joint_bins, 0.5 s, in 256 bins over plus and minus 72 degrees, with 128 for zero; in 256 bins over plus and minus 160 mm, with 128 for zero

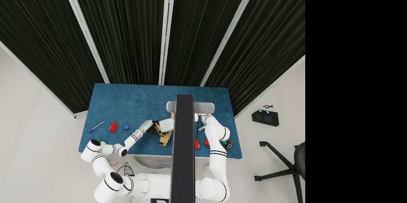R joints 82 -84 -15 -46 -135 76 36, 365 -31 144, -1 0 -100, -32 95 0, 47, tips -9 68 134, -8 136 140, -15 90 84, -33 89 79, -52 94 76. L joints -40 -98 -10 -83 77 50 -24, 379 15 119, -18 -89 -41, 97 -22 5, 55, tips -7 56 137, -6 131 145, 5 84 86, 23 85 82, 42 91 79. Camera -11 51 1268, 48 1 -88, 4 -100 1

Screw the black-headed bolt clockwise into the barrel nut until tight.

127 124 128 131 128 127 126 134 128 128 128 128 128 128 128 128 128 128 128 128 128 128 128 102 141 138 150 157 119 92 157 128 128 128 128 128 128 128 128 128 128 128 128 128 128 128
